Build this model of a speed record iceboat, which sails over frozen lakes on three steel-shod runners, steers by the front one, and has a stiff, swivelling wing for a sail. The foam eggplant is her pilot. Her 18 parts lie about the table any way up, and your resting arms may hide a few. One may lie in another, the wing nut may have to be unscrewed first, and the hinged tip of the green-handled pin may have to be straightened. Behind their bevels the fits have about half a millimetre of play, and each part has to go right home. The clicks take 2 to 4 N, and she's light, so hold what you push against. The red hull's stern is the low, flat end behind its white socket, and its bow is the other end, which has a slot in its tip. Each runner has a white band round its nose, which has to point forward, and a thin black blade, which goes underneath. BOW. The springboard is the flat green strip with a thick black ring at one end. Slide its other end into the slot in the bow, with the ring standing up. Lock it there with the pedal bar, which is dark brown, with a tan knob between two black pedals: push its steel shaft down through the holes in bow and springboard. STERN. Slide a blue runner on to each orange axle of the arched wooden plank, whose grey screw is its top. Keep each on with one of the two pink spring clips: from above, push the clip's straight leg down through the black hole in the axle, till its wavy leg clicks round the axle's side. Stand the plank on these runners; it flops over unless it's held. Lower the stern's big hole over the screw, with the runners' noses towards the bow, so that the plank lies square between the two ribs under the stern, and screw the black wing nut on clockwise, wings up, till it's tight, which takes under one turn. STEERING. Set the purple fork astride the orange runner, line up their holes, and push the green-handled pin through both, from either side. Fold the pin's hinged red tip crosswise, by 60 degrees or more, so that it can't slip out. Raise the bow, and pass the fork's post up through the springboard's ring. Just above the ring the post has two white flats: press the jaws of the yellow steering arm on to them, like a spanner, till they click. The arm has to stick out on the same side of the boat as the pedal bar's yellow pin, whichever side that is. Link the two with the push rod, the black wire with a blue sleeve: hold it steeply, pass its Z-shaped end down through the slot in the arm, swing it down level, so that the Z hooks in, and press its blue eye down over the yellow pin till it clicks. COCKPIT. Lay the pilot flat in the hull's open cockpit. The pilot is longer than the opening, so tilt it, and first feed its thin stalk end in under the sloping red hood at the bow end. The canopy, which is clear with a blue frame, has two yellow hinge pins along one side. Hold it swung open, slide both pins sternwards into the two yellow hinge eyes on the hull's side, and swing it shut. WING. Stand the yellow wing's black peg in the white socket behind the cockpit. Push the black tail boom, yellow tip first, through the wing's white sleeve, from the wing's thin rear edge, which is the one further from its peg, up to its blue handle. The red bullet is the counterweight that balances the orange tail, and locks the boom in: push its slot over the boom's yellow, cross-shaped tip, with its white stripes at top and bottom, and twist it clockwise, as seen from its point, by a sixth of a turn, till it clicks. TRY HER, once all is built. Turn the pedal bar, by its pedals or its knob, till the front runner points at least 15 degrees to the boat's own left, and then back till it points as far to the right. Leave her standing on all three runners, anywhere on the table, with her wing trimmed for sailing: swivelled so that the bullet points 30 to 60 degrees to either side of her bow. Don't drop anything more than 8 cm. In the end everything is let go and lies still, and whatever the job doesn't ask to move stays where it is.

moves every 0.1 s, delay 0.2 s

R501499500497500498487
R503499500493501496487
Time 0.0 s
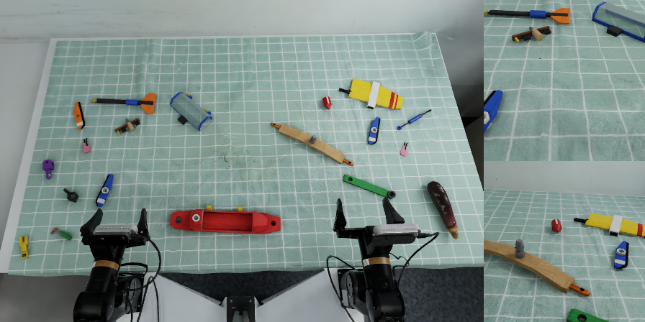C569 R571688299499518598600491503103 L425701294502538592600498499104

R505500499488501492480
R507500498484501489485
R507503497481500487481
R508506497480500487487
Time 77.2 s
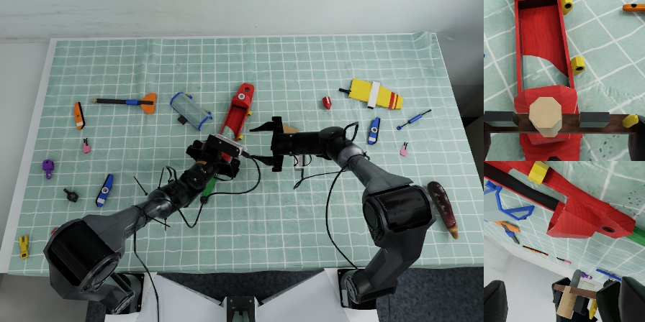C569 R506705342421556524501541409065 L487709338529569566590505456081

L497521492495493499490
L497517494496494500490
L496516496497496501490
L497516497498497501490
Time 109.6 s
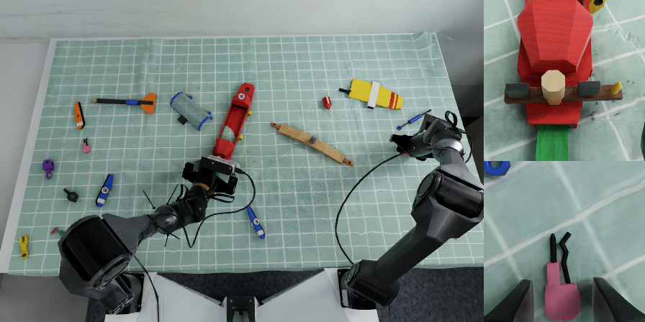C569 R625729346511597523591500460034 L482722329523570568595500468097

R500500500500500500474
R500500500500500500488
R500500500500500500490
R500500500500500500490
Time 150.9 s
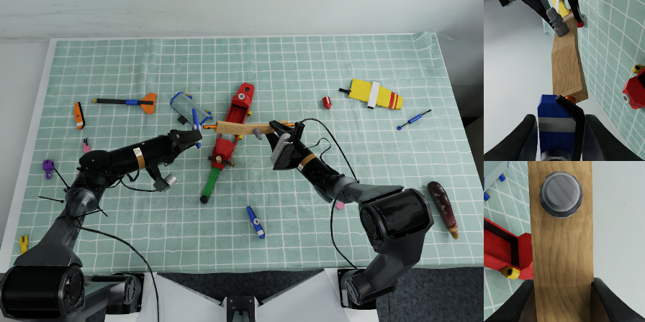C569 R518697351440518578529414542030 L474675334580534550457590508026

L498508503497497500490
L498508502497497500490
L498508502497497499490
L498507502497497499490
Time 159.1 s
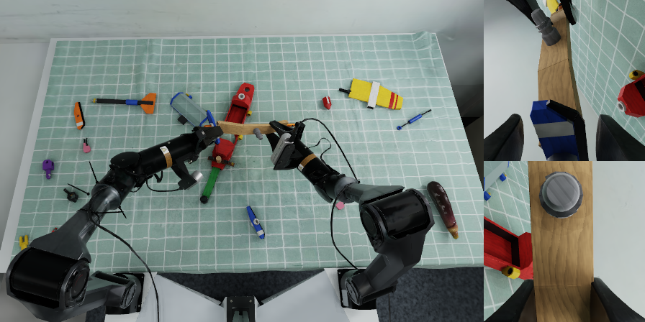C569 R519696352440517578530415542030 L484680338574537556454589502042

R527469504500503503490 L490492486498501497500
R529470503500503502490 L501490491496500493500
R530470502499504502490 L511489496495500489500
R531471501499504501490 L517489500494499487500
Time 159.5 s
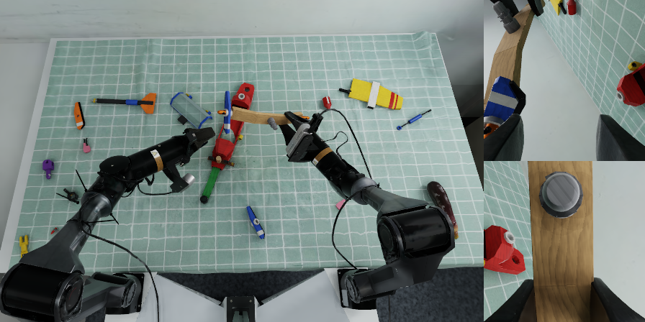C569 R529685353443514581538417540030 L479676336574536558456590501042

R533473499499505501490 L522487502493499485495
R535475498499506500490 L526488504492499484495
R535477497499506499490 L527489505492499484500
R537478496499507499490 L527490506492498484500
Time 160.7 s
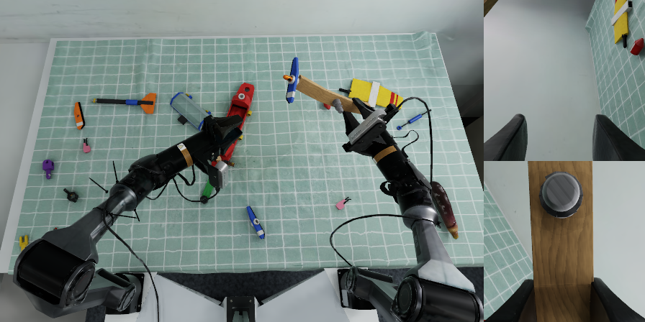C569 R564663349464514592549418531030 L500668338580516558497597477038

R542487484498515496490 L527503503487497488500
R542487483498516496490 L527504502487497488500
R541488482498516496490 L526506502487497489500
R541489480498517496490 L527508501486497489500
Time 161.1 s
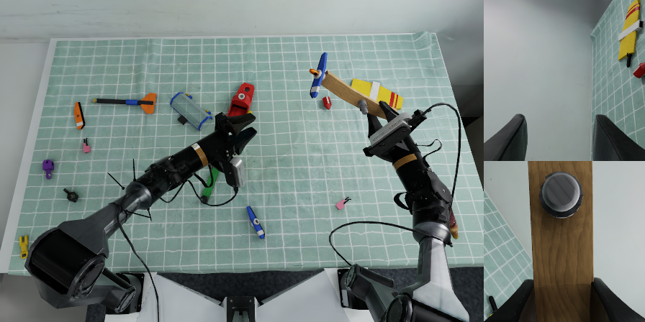C569 R578658343480516597551417524030 L509668339580512559513592464038

R542489478498518496490 L529510499486497489500
R539490479499517497490 L527510498486497490500
R539491477499518497490 L528513497485497490500
R539492474499520496490 L530515495484496491500
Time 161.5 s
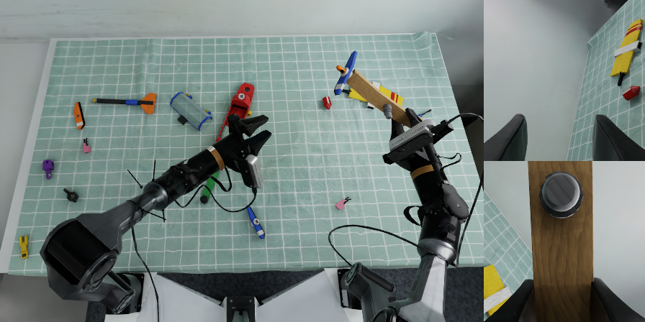C569 R590655337497518598552416517030 L517671338579512560524584452038

R534495477498518497490 L527515495486497492500
R530498479498516497490 L529518492485497492500
R527501480498514498490 L532522490483496491500
R521501485499511498490 L526518491486497493500
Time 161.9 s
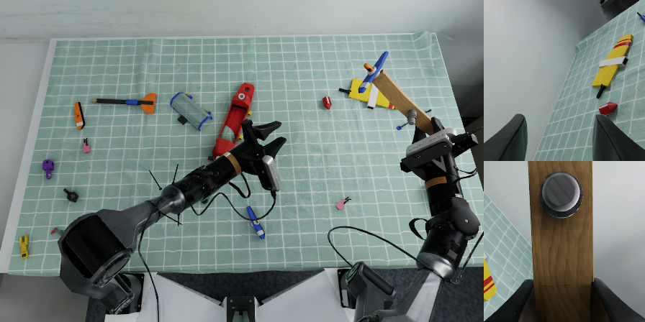C569 R599652330513518597551415509030 L525676336577515561533573440038

R514502491499508499490 L526520488486497494500
R509502495499505499490 L528523486485497494500
R508502496499505499490 L526521486486497495500
R508501497499504499490 L526524483485497495500
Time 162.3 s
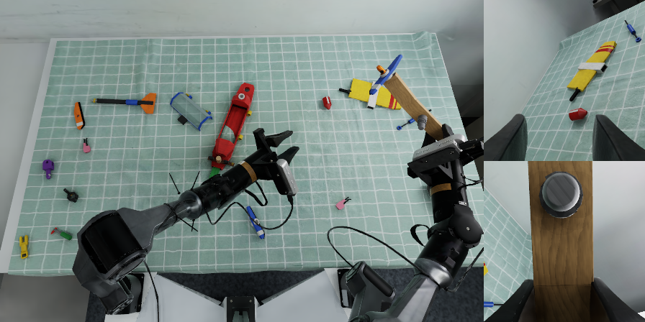C569 R602651327519518597551414506030 L534682332576519562541560431038

R507501497499504499490 L526526481484497495500
R506501498500503499490 L525525481485497496500
R504501498 L525527479485497497500
L525529477485497497500
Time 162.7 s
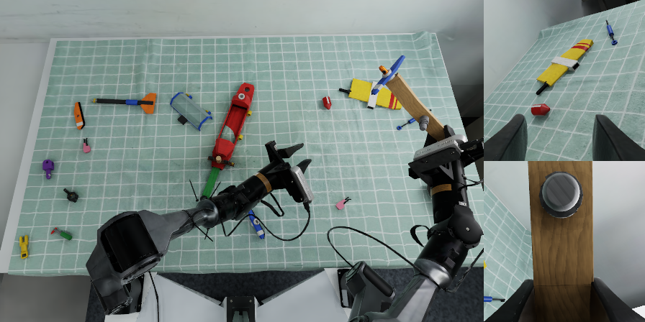C569 R604652326521519596551414506030 L541689327575525561546547424038

L525529476485497497500
L524531474485497498500
L523531472485497498500
L522531471485497498500
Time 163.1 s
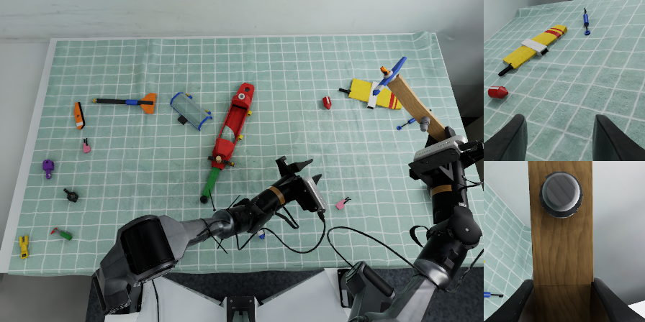C569 R604652326522519596550414505030 L548698319574533559550532420038

L516522480490498499500
L515522479490498499500
L516525476489498499500
L518528472487498499500
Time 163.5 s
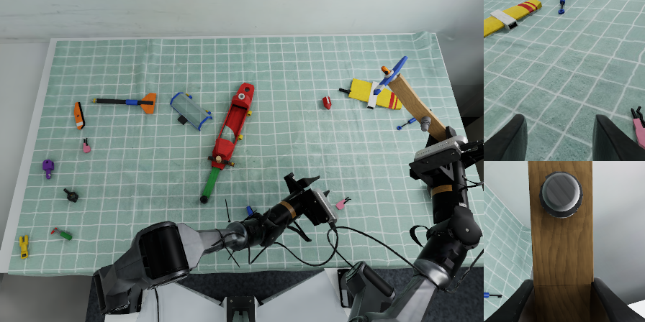C569 R604652326523518596550414505030 L554707311572540556553519417038

L514524477490498499500
L513522481492498500500
L512519484493498500500
L512517484494499500500
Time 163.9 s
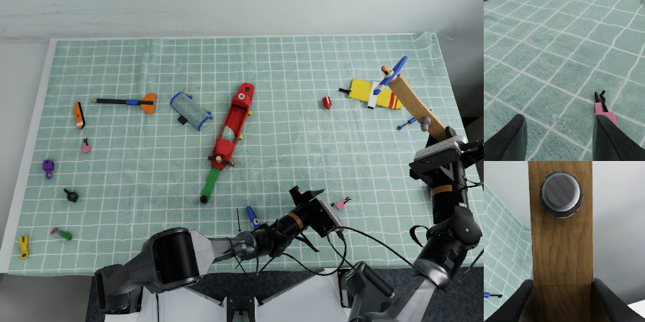C569 R604652326523518596550414505030 L558715303571546553556508417038

L511516485494500500500
L509515488496500501500
L508513490496500500500
L506510491
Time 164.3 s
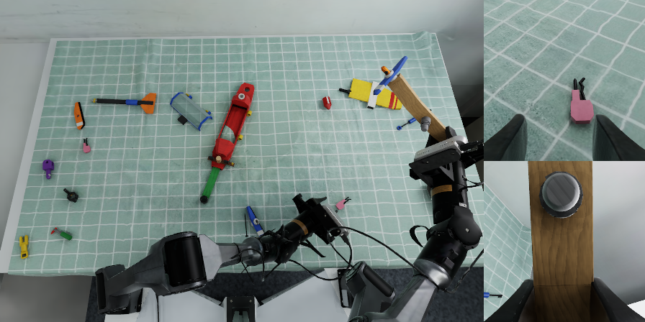C569 R604652326523518596550414505030 L561719299571549551557503418038

L507509495
L509508497
L510508498499500500500
L509509498
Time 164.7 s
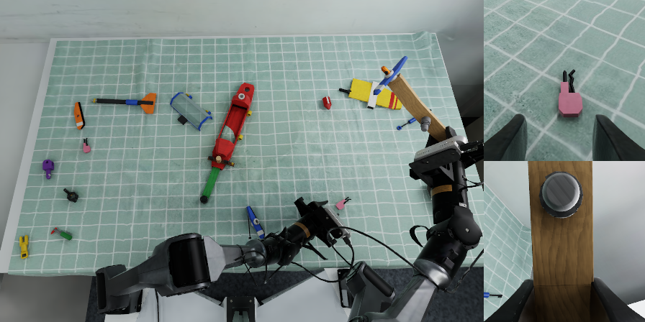C569 R604652326523518596550414505030 L563721298570550550558500418038

L506507498
L504506497
L503504497
L503503497
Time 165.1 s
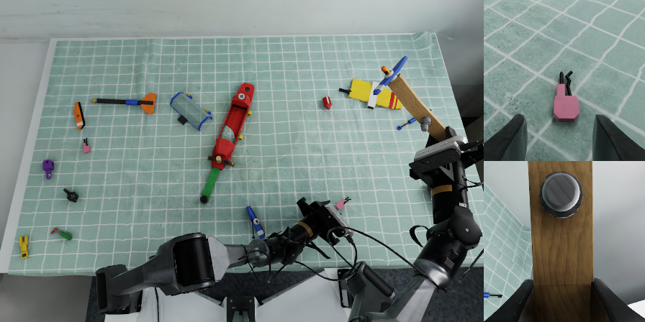C569 R604652326523518596550414505030 L564723299570551550559499419038

L503503497
L503503497
L502503497
L502502498
hold
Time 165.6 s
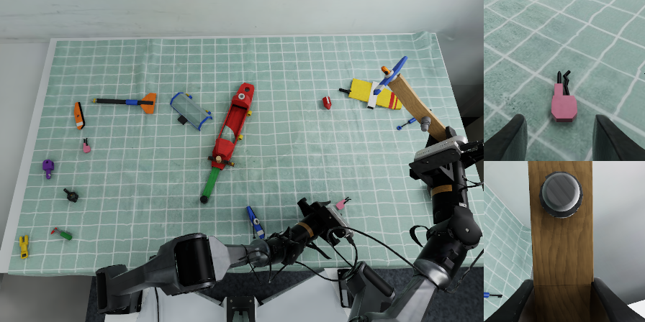C569 R604652326523518596550414505030 L565723298570551550558499419038

hold
hold
hold
L503502502
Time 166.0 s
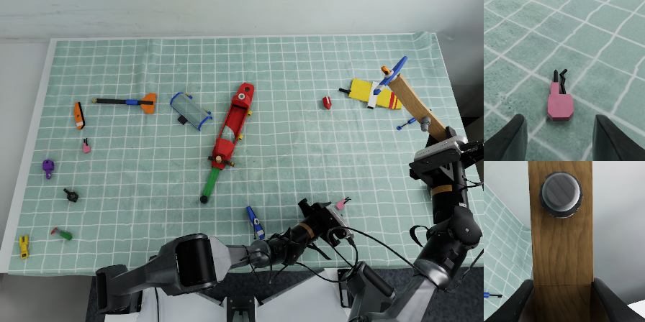C569 R604652326523518596550414505030 L565723298570551550558500418038

L506505505
L510507507
L510508509
L509508510
L506506509
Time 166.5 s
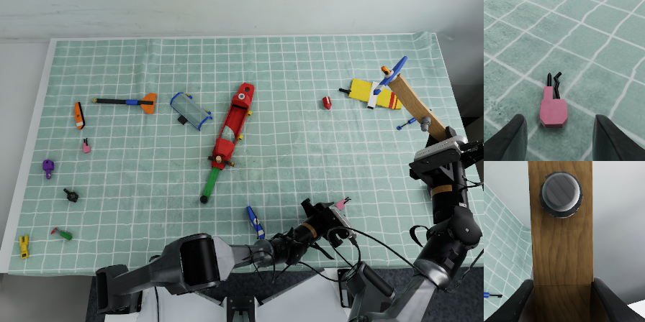C569 R604652326523518596550414505030 L569725298571551549557500418038

L504504509
L504504509
L505504509
L504503508
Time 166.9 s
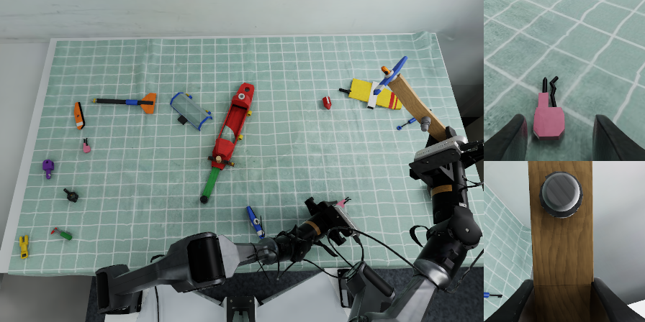C569 R604652326523518596550414505030 L571727300571551549557500418038

L503503507
L503503507
L501502506
L500501505
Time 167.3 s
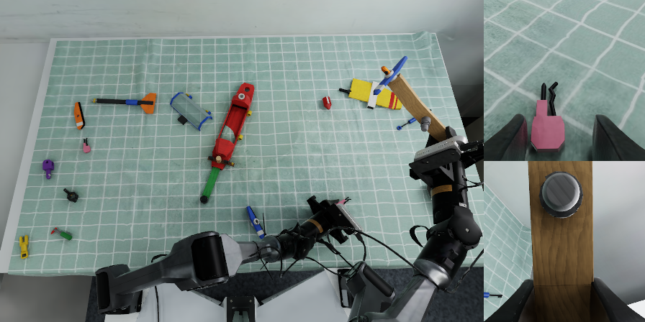C569 R604652326523518596550414505030 L573728301571551549557500418038

L499500505
L499500505
L498500504
L498500504
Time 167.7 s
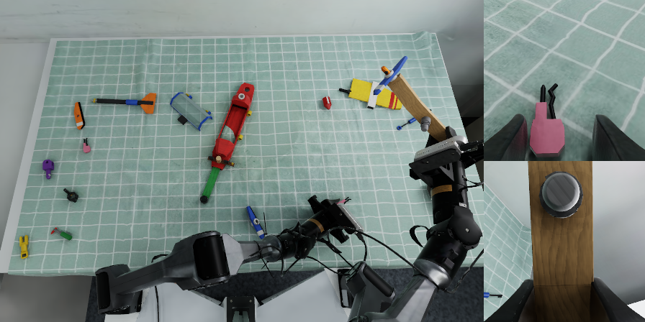C569 R604652326523518596550414505030 L573729302571551549557500418038

L498500504
L499500502
hold
hold
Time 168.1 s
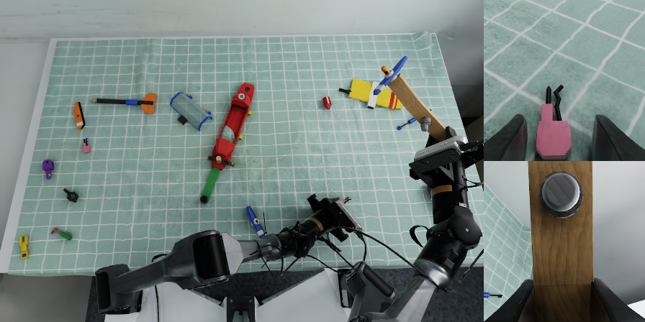C569 R604652326523518596550414505030 L573729303570551549557500418038

L500500500500500501472
L500500500500500501472
L500500499500500501485
L500499499500500500490
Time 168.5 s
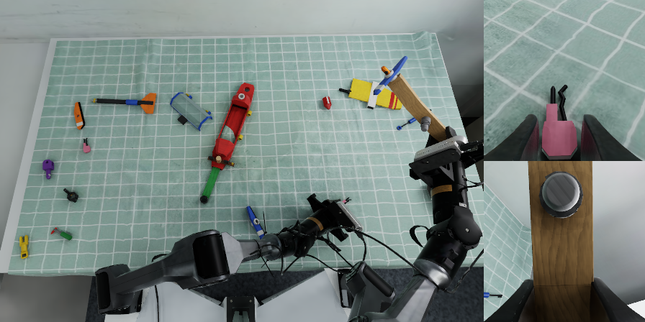C569 R604652326523518596550414505030 L572729303570551549557500418019

L500500500500500500490
L500500500500500500490
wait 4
L500496500
L500492500
L500489500
L500486500
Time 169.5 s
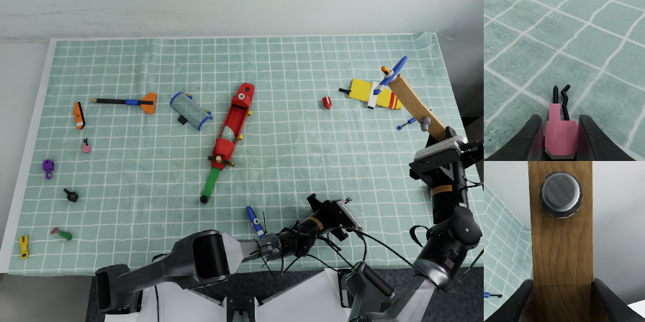C569 R604652326523518596550414505030 L572729303570552550558501418019

L501486500
L501488500
L501491500
L501492501
